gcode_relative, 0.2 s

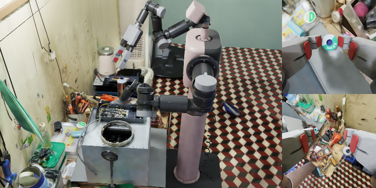R 514 -136 396, 43 38 -82, 51 -85 -13, 106. L 559 115 100, 49 -16 -86, -55 -82 -16, 49. Camera 123 1552 1344, 12 -82 -56, -99 -14 0

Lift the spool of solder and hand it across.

T2 G91 G1 X-0.6 Y0.3 Z-1.1 A0.0 B0.0 C0.0 S48.7
